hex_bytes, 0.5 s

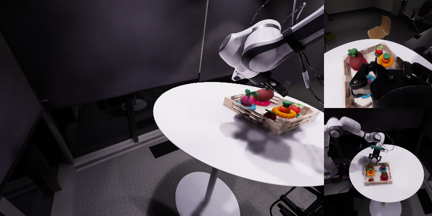R 515 234 540, 82 57 -4, -7 3 -100, 70. Camera 378, -1 49 87, 100 3 0

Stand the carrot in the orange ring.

7FE7FE80580D7FA7F8333
